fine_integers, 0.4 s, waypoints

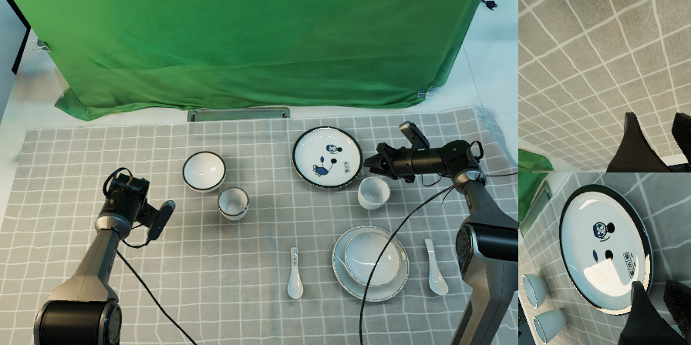R 495 -228 56, 30 63 -72, -28 -66 -70, 22. L 345 363 104, 15 33 -93, -90 44 2, 35. Camera 30 37 971, 44 2 -90, 1 -100 -2
49542,-22821,5607,-23331,4824,-2248,2230,34528,36279,10442,-14888,23959,2980,3504

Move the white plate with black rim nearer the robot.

50524,-20741,3091,-23341,4900,-2163,2229,34544,36288,10464,-14880,23952,2971,3568
